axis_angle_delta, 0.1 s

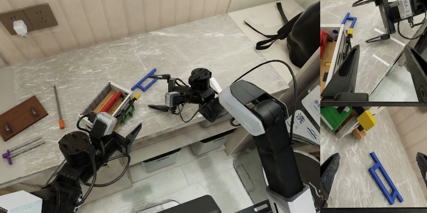R 499 -98 64, 50 85 -15, 63 -24 74, 100. L 364 8 148, 61 -75 -25, -77 -64 3, 60. Camera 81 10 675, 49 -16 -85, -31 -95 0

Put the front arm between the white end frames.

right position: 1.1 -0.8 -0.3; rotation: 0.15 0.74 -0.66 6.8; gripper: 10.1
left position: 1.5 -2.4 0.1; rotation: -0.78 -0.59 0.22 2.4; gripper: 6.0
